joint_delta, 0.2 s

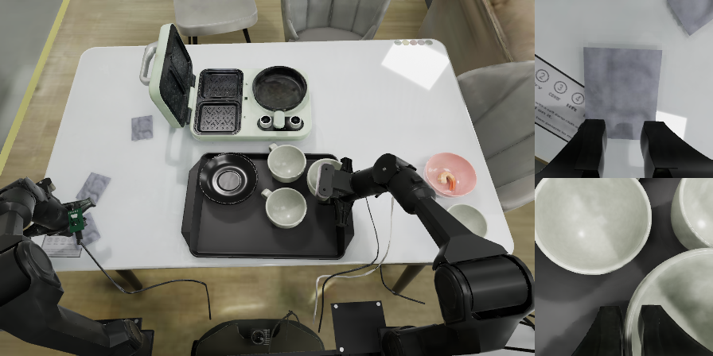R joints 8 95 -59 36 48 -95, 323 -146 106, 16 47 -87, 98 -16 10, 8. L joints 34 101 -61 -4 50 5, 270 470 60, 5 4 -100, 53 -85 0, 20. Camera 7 -13 856, 44 1 -90, -1 -100 -1

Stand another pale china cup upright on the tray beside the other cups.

R498503496504501498492 L500500500500500500499
